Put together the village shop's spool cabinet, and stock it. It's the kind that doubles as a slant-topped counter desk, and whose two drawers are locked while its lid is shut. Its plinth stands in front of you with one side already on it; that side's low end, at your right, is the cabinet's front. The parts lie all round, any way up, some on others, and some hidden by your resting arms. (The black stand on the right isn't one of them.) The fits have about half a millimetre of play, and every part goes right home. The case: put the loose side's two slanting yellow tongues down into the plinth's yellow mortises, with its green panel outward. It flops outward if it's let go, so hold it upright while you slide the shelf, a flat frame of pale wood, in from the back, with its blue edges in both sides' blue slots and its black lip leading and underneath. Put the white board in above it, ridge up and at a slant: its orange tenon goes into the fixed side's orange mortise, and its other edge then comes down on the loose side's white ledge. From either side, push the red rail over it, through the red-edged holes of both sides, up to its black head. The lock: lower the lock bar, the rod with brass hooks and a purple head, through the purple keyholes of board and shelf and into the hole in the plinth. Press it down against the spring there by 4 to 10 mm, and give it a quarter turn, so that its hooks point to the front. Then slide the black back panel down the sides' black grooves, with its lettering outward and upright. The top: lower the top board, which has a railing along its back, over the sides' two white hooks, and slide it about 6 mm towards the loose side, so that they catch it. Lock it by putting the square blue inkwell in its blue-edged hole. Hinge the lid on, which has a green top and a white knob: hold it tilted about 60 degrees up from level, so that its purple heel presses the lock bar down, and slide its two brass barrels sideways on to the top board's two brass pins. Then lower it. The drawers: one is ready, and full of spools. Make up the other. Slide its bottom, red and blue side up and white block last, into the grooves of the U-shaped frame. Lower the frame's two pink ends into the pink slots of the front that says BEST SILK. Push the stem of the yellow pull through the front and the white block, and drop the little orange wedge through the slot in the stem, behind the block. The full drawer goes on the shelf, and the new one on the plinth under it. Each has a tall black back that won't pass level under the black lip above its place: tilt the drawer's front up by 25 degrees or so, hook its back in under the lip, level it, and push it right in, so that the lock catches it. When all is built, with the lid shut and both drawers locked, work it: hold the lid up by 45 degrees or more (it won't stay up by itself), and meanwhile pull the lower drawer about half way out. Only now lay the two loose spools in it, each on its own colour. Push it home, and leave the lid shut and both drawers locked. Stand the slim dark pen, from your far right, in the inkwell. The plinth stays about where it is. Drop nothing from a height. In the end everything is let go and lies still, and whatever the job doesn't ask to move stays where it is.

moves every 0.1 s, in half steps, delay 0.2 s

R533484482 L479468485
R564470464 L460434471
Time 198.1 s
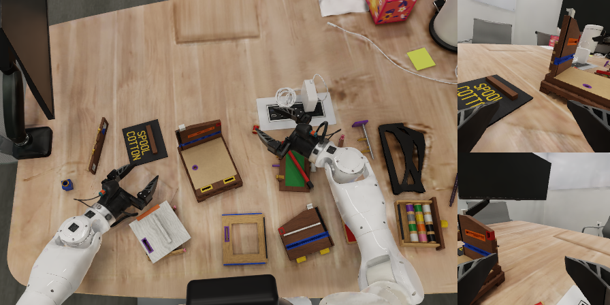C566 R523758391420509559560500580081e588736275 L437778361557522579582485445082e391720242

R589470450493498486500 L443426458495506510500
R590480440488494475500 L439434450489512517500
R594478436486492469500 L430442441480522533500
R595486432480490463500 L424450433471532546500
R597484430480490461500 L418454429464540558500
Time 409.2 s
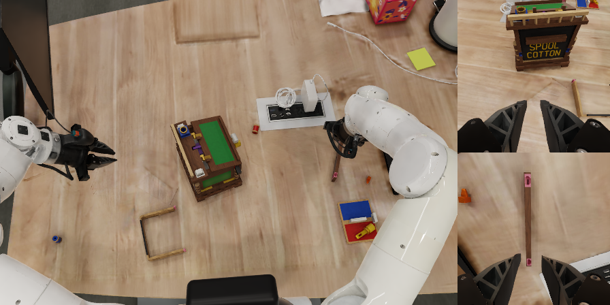C566 R581772381504599516404499528025e581657310 L422746357562576518527501404017e396653280

hold
hold
R503526508
R503550514
R499558510
R497550508
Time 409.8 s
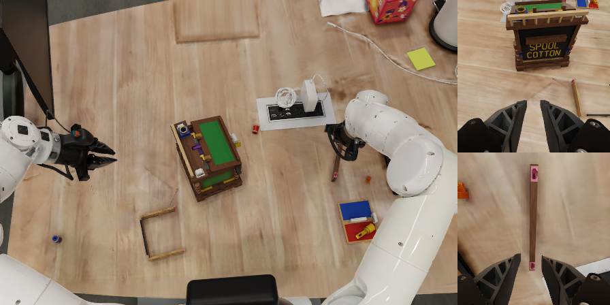C566 R582777382505598517404500527025e581660311 L422746357562576518527501404017e396653280

R497538508
R498528506
R498514504500500500475
R498504502500500500475
R496500504500500500489
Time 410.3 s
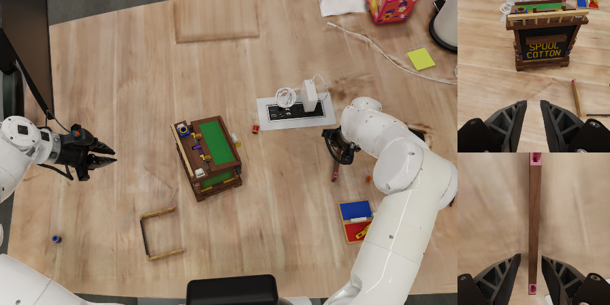C566 R583787384505598517404500527018e579668315 L422746357562576518527501404017e396653280

R496500504500500500492
R496498502500500500492
R496498502500500502492
R496498502
R496498502
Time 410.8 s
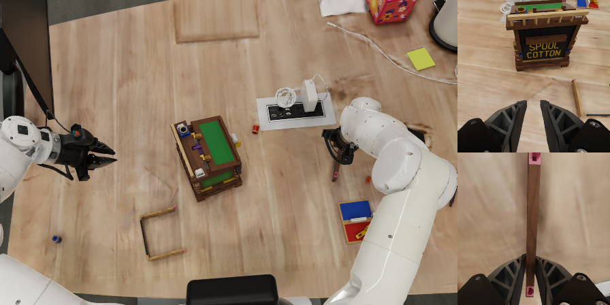C566 R583787384505598517404501527009e579669315 L422746357562576518527501404017e396653280

R496500502
R496500502
R496498502
R496498502
R496500502
hold
R496498502
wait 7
R492466494500498500492
R483432485500496500492
R455438459502492500492
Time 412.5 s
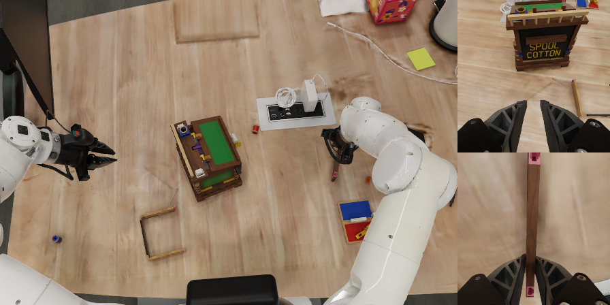C566 R582786383504599516404500527009e579667314 L422746357562576518527501404017e396653280

R428462431502488500492
R413484412498486500492
R413490414498486500492
R411496414498486500492
R409498414500486500492
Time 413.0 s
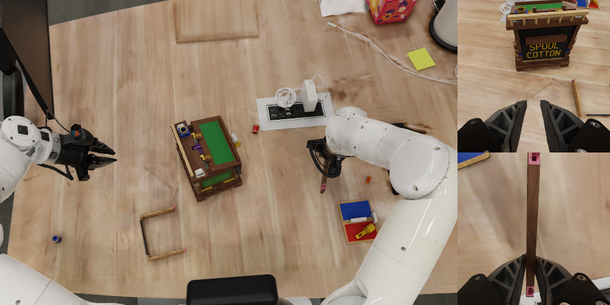C566 R569776372504598518402500520009e580654309 L422746357562576518527501404017e396653280

R409502414500484500492
R409504412498484500492
R409506412498486500492
R407508414500486500492
R407510412498484500492
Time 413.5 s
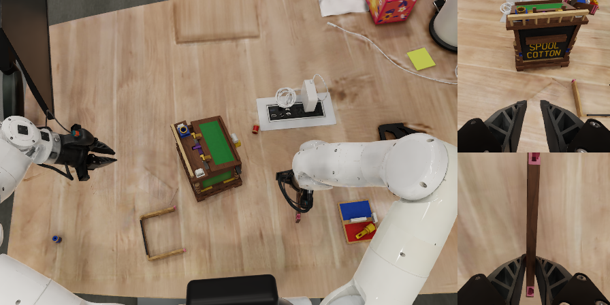C566 R545776349502598518400500507009e575647308 L422746357562576518527501404017e396653280

R410514408496484500492
R417518417498486500492e456524525
R425524421498486500492e454532527
R451532447498490502492
R476538468498494500492
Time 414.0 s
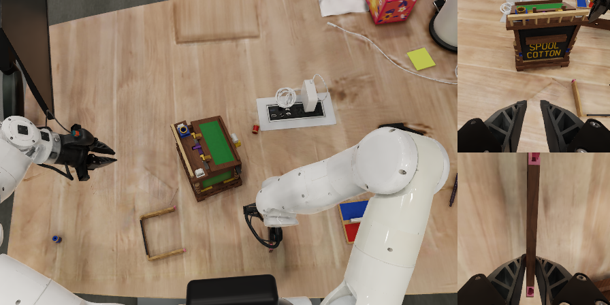C566 R523779329500598519400501496009e565648312 L422746357562576518527501404017e396653280

R493526488
R496510496
hold
hold
hold
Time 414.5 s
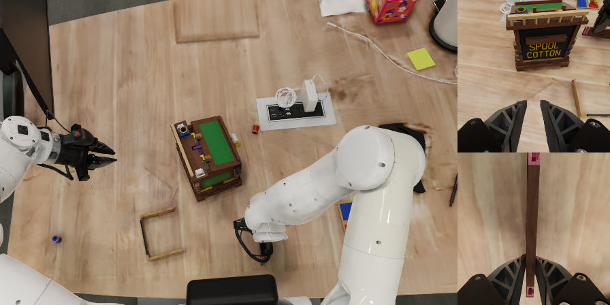C566 R518784323499598518400501493009e559654316 L422746357562576518527501404017e396653280

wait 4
R502508500
R502516498498502500492
R504518498
R504516498
R504508498
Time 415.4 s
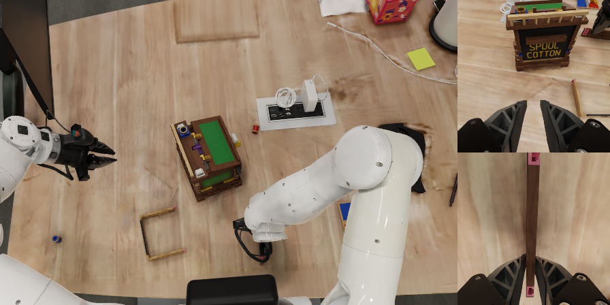C566 R518785323499598518400500493009e559655317 L422746357562576518527501404017e396653280

R504504500
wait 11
R502500500500500500516
R502500500500500500516
R500500500500500500513
R498498502
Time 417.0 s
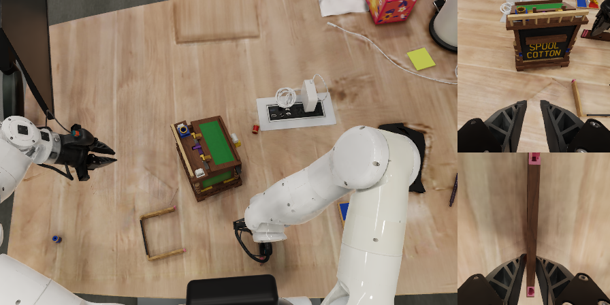C566 R518787323499598518400500493011e559656317 L422746357562576518527501404017e396653280

R498480498
R498460494
R499448490
R499446492
R496466496
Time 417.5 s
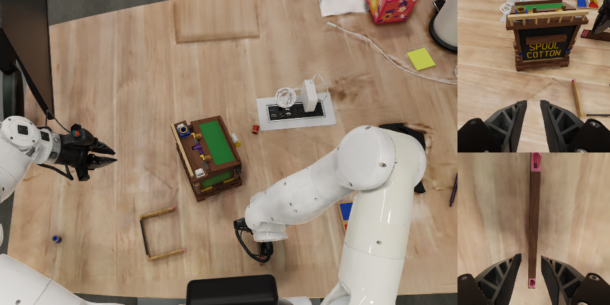C566 R519784323500598517400501493024e560653316 L422746357562576518527501404017e396653280

R496486500
R498496498
R498496496
R498498496
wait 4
R546494499494518504500
R594490502488536505500
R620490506486544505500
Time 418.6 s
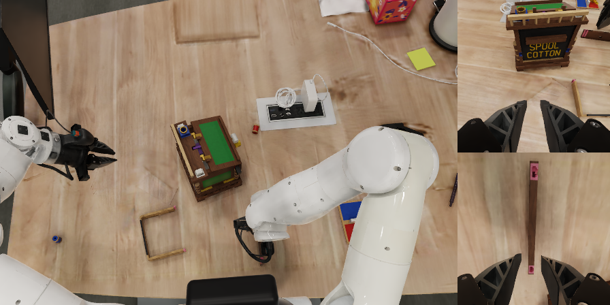C566 R520777322499599517400500495024e564648312 L422746357562576518527501404017e396653280

R618488505486544507500
R618488505486544507500
R620488510488546505500
R620488510488546505500
R620488510486544505500
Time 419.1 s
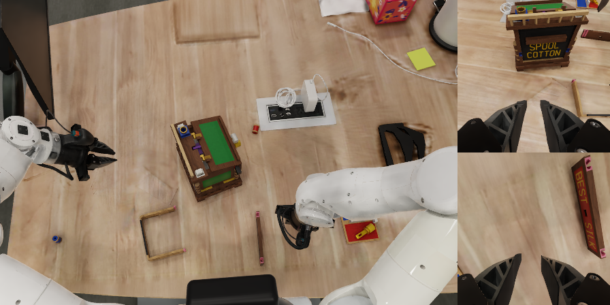C566 R547775321498600503405497530024e587645299 L422746357562576518527501404017e396653280

R620488512488544505500e565510430
R620488512488544505500e556514435
R618490507488546507500
R620492510488546505500
R612498507488540503500
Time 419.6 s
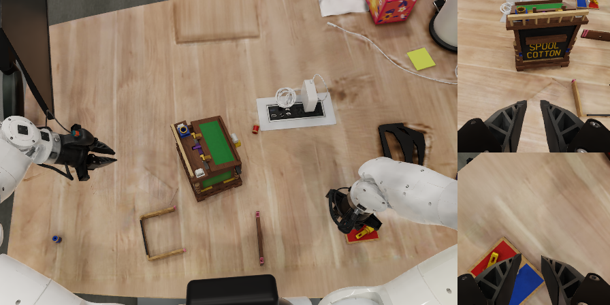C566 R576772322491599491423499564024e603646284 L422746357562576518527501404017e396653280

R604502507490536503500
R568514502494524502500
R538528496496514500500
R512520495496506502500
R504506498e508512497
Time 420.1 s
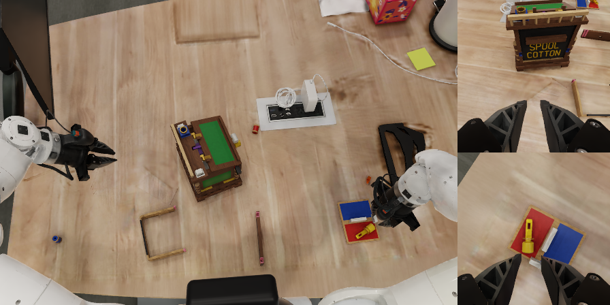C566 R598772323485598486444503583024e607650279 L422746357562576518527501404017e396653280

Re506506492
hold
hold
hold
hold
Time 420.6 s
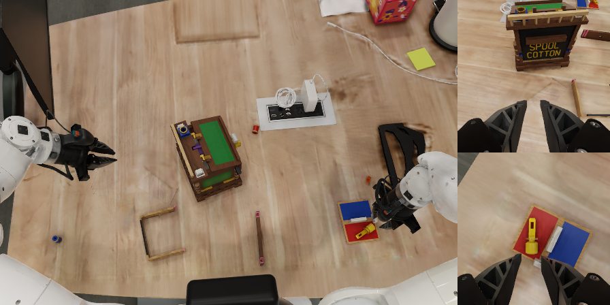C566 R599775322483597485446504584024e609653280 L422746357562576518527501404017e396653280

R496526498
R490552493502500498500
R489560485
R487552483
R493538490
R497530492
R498516496500502500476
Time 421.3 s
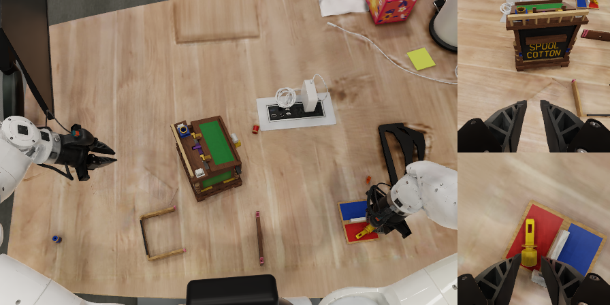C566 R597785321484598486446503584024e610658282 L422746357562576518527501404017e396653280

R500506496500502500476
R500502498500500500481
R500502498500500500482
R500502498500500500482
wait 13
R494468498500506500490
R490434497500512500490
R448438501504528500490
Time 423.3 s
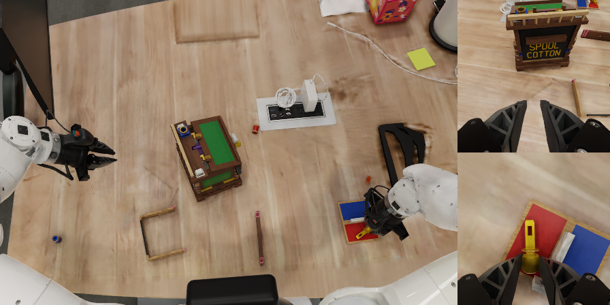C566 R597787321484598486447503585019e610660283 L422746357562576518527501404017e396653280

R412462500504540498490
R389488487502540500490
R384504489504540500490e510520499
R395520487502538502490e514540507
R405530486500534504490
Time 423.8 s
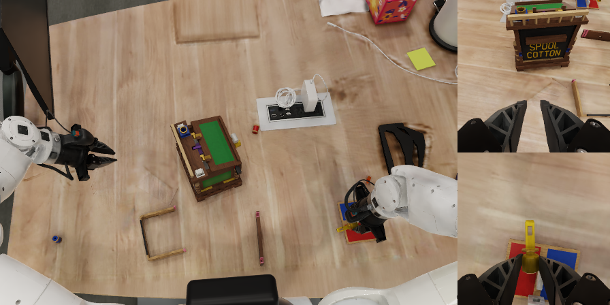C566 R580778320484599495476501597019e610653278 L422746357562576518527501404017e396653280

R443536488500520502490
R471540488498508502490
R491526491
R498510494
hold
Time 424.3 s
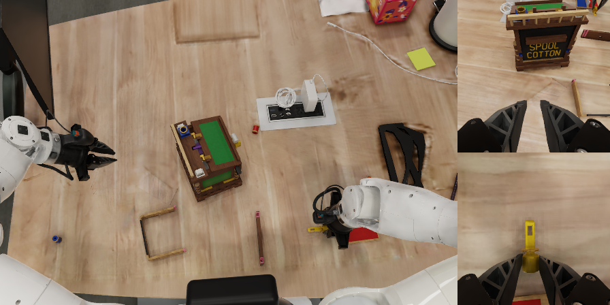C566 R565785319482598500497500600019e611662282 L422746357562576518527501404017e396653280

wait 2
R500508498
R500514498
R500514498
R500512498
R500508498
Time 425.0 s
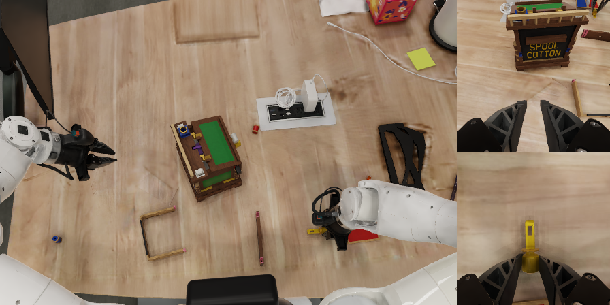C566 R565788319483598499498500600019e611663283 L422746357562576518527501404017e396653280

hold
hold
hold
R500500500500500500514
R500500500500500500511
R500500500500500500508
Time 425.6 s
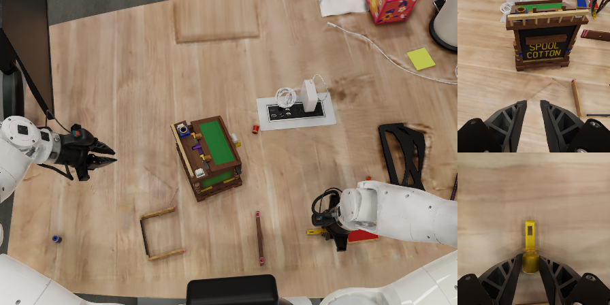C566 R565789318482598499498500600020e611664284 L422746357562576518527501404017e396653280

R500498500
R504482500
R506466500
R508452503
R508444503
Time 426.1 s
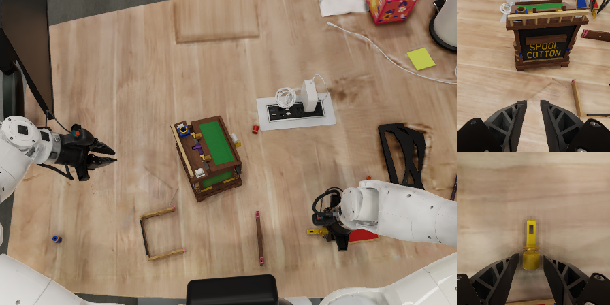C566 R566787318482598499498501600029e611662282 L422746357562576518527501404017e396653280

R512428505
R514414505
R511420509
R511430509
R506462504
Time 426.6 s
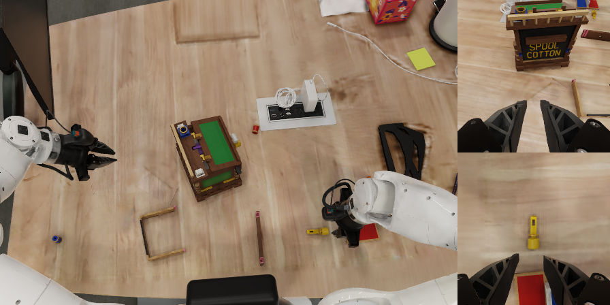C566 R569771318482598498498501600029e612654273 L422746357562576518527501404017e396653280

R502486504
hold
hold
R498500496
hold
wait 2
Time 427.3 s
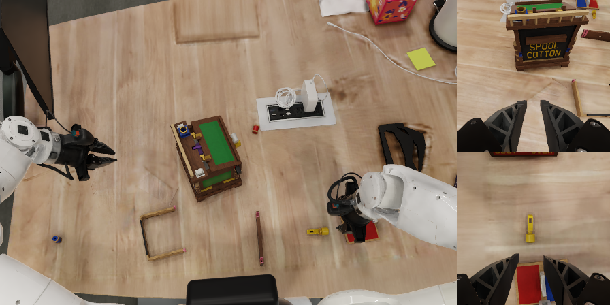C566 R570764319482598500498500600029e611649268 L422746357562576518527501404017e396653280

hold
R504498502e500500498
R512496507502504502500e505502490
R525492514504508504500e509506481
R537490520504510506500e514512471
R546488527506512506500e516518465
R552488527505514508500e519524459
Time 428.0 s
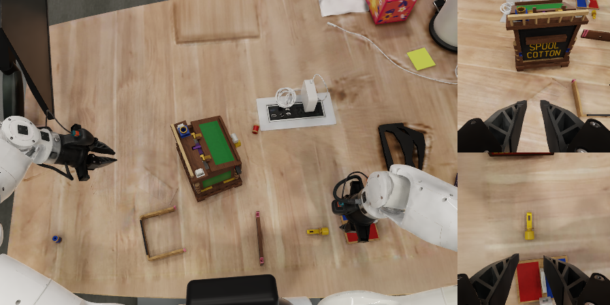C566 R573763320480598501501500600029e612649265 L422746357562576518527501404017e396653280

R556488526505514512500e521530455
R559490524507512514500e521538455
R557494520507510516500e521544457
R551500515507508516500e518550463
R545508515505506516500e518556471
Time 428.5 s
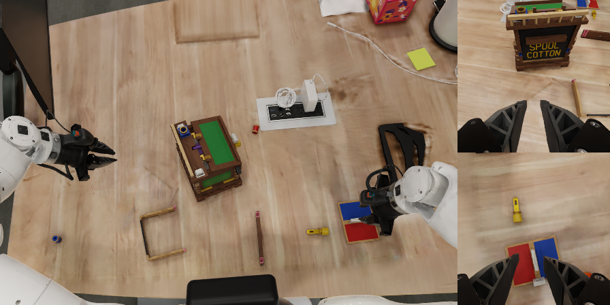C566 R586761324470595506510497599029e617656256 L422746357562576518527501404017e396653280

R535512512503502518500e515560481
R529516510503498518500e513560491
R523520510503494514500e510558499
R519522511501490512500e507556508
R513522513501486510500e505550518
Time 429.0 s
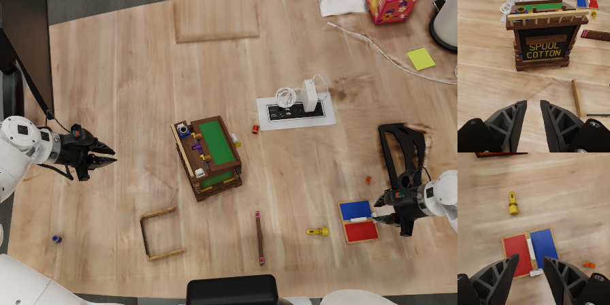C566 R594763325457590508512497599029e620669250 L422746357562576518527501404017e396653280

R513522513501486508500e502544524
R511518511500484504500e500536526
R513514513498484502500e498530530
R513510515500484500500e498524530
R515510513500486498500e498516526
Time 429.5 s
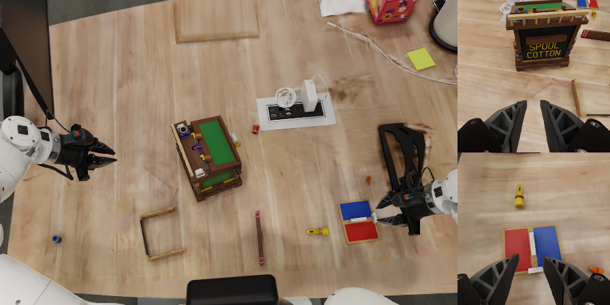C566 R598770326449586500498499600029e621680254 L422746357562576518527501404017e396653280

R513508509498488498500e497512522
R512506507498492498500e497508518
R508502504e499502510
R504500502e500500504
hold
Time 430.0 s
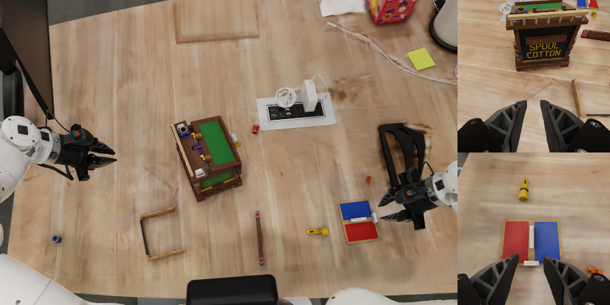C566 R601771328450587494488500599029e621684260 L422746357562576518527501404017e396653280

hold
hold
hold
R488526499500498500494
R474550496500498500494
R465562490
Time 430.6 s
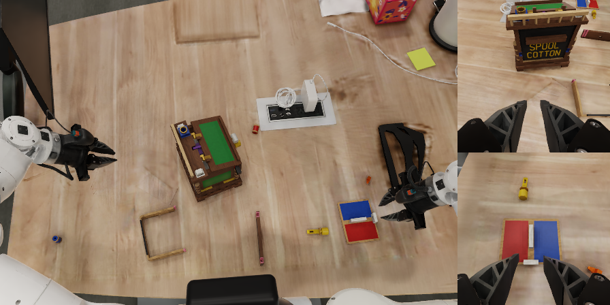C566 R601772328451587494488500599028e621684260 L422746357562576518527501404017e396653280

R463562490
R465554490
R469548490
R478536493
R482528493
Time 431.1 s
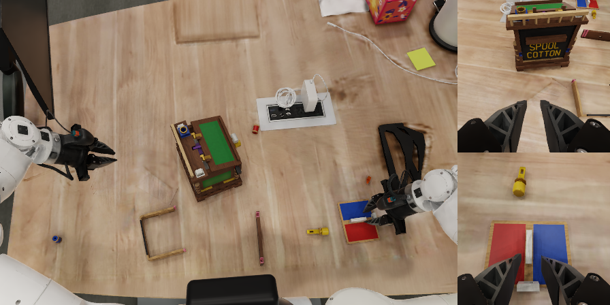C566 R594785328451587494487499599024e620687264 L422746357562576518527501404017e396653280

R492516496500500500476
R498506496498500500476
R500502498498500500489
R500502500500500500493
R500502500500500500493
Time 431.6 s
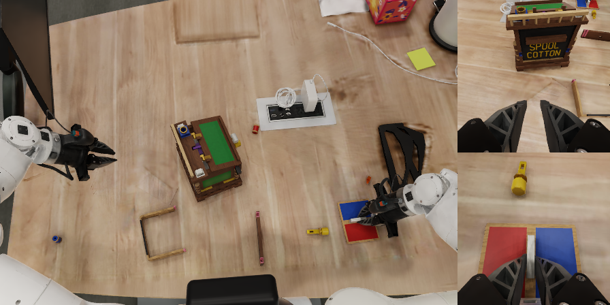C566 R591790327451587493487500599008e619689265 L422746357562576518527501404017e396653280

R500502500500500500493
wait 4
R498466498496500504493 L511520461500500496505
R496432498494500508493 L521540419500500494505
R466422498489500515493 L529548398501500490500
R433432486481500521493 L532540402503500488500
R407454476483500519493 L530540402503498488500
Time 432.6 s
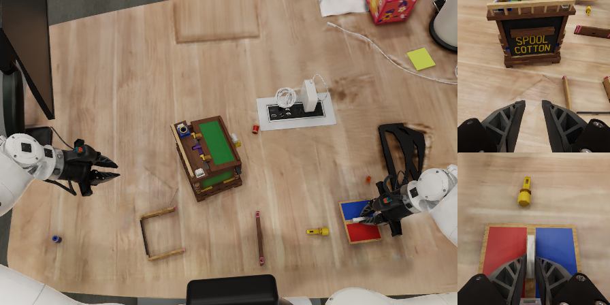C566 R590782325447584489487505599008e620688264 L425752347563575517526500404020e393653275

R397468473487502513493 L532540402503498490500
R394474467494506506493 L534540404503500490500
R394474465500510500493 L534540406505500488500
R394474461506514492493 L532544404503500488500
R394474461511516487493 L534546404503500490500e495508490
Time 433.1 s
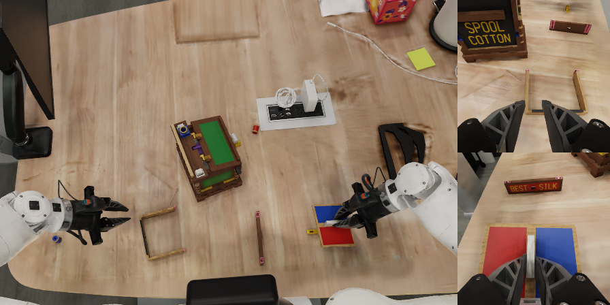C566 R569773320438576481489515598008e620686263 L431763323568571518526500404021e387655262

R404476462515516483493 L536544414503500492500e494514498
R412476466519516483493 L533546418499500492500
R433480476515512487493 L531538452498498494500
R451484479511506491493 L531530478
R475492490506502496493 L520514493
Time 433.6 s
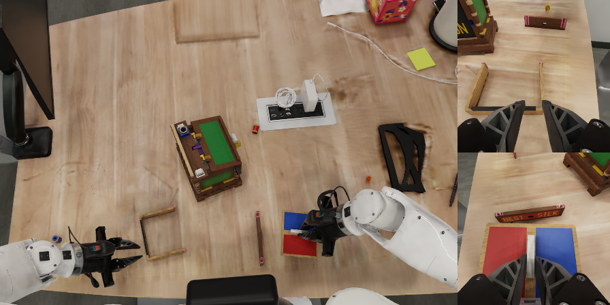C566 R543768312448585501509504600008e621681255 L439776300573565520526501403021e384659258

R488494493 L510504497
hold
hold
hold
L520518505
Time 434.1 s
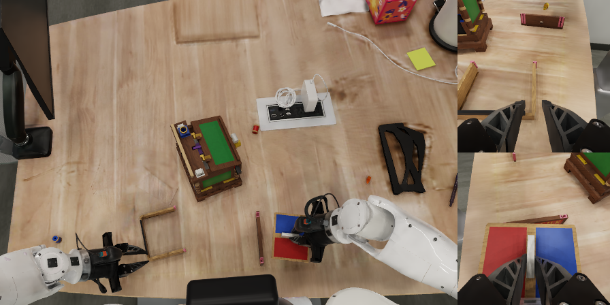C566 R539767310450587506511500599008e621681254 L442778298574564520527500404021e383665255

L539536511
L546538509
L540534505
L530526504
L524518504
L512508503500498496479
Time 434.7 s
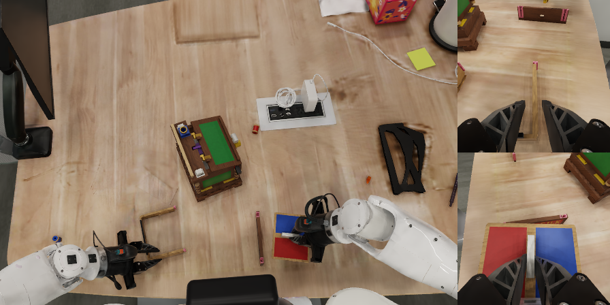C566 R539767310450587506511500599008e621681254 L450786301573565520525501403021e380678248

L506502502502498496479
L500502502502498500490
L498500500500498500495
L498500498498500500495
L498502498500502500495
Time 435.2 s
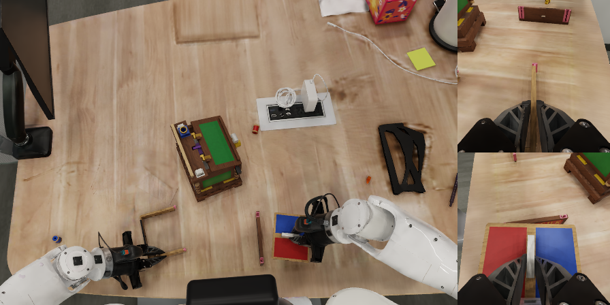C566 R539767310450587506511500599008e621681254 L452787301574564521527501404006e380686242

hold
hold
hold
hold
R468512502 L502466500500504502495
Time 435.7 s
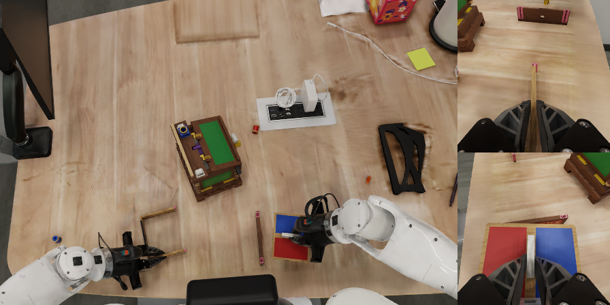C566 R539767310450587506511500599008e621682255 L452787301574564521526501404006e380684243

R437524506 L506432500500508502495
R418526501 L543434487498526506495
R418524501 L576442497500532504495
R436514502 L606456497500534498495
R454506501 L613474489498532498495e522502588
R478504503 L606492475494528498495e539486617
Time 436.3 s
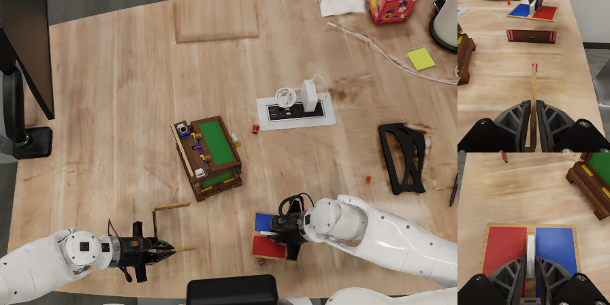C566 R524771312450587506511499599008e619690268 L463773303576565510512502401006e382670258

R492502501 L596498468492530501495
L572498474494524502495
L553498481498518500495
L527500488498510500495
L510502493
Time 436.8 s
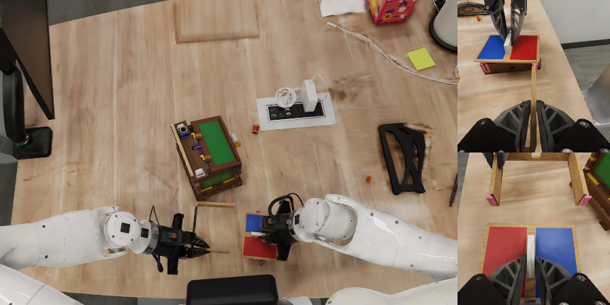C566 R519772311450586505510500599008e617693272 L484770302577564495492501400006e389669277

L502500496
L502500496
L502498496
L502498496
L502498496
L502500496
L502500496
L502500496
L502498496
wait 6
R496500502
R492498503
R488498503500502498493
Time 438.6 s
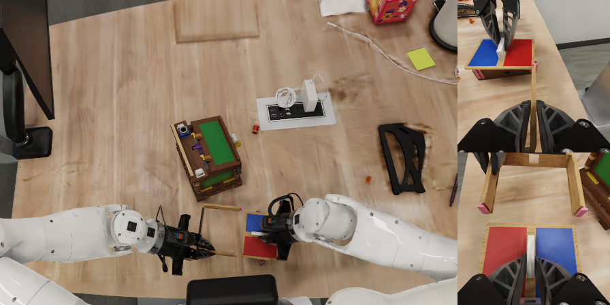C566 R519772312450587506511500599008e617693273 L487770300576564491488500401006e391669281

R488498503
R486498501
R486498499
R492498499
hold
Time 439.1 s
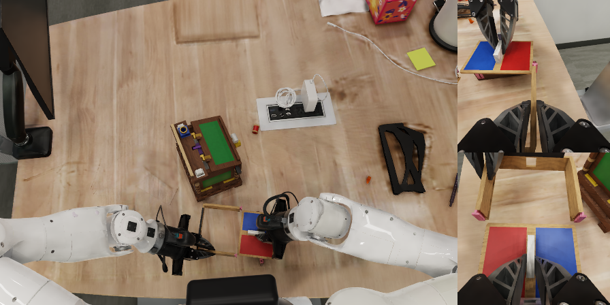C566 R517772312451587506512500599008e616694275 L487770300576564491488500401006e391669281

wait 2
R498500498
R494500498
R490500499
R488500499
R488500499
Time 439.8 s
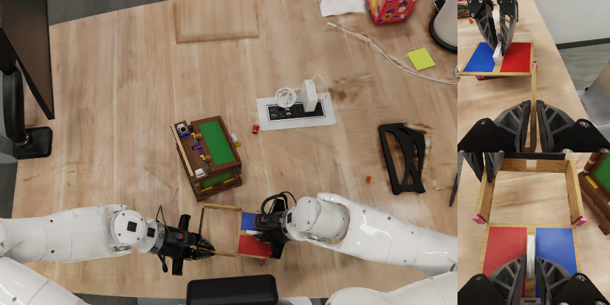C566 R516772312451587506512500599008e615695276 L487770300576564491488500401006e391669281

R488500501
R492500501
R496500500
hold
hold
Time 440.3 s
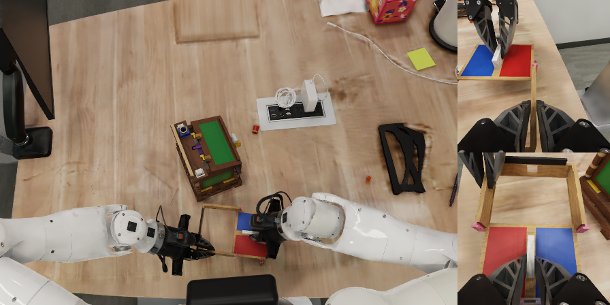C566 R514772312451587506512500599008e614697279 L487770300576564491488500401006e391669281

R486500501
R472500502
R466500504
R466500504
R466500504
R466500504
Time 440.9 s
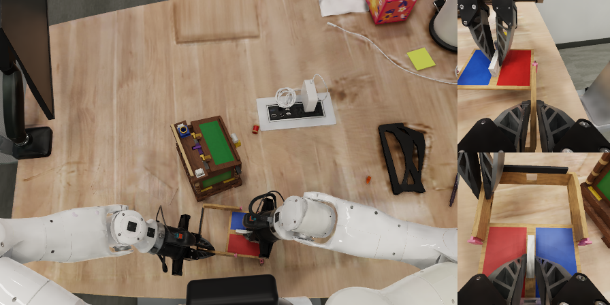C566 R509772313451587506512500599008e611699283 L487770300576564491488500401006e391669281

R464500504e478502535
R464500504e478498537
R468500504
R468500504
R466500504500498502493
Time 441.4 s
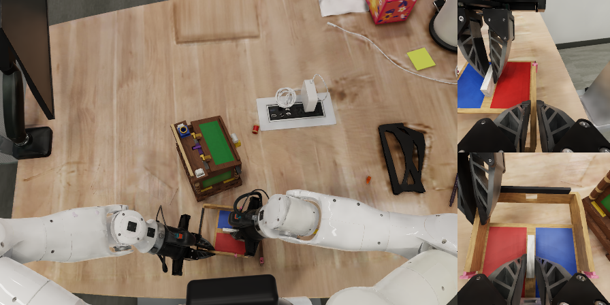C566 R500772314451587506512500599008e605702290 L487770300576564491488500401006e391669281

R466500504e474498532
R472500504e476490533
R476500504
R486500503
R494500500
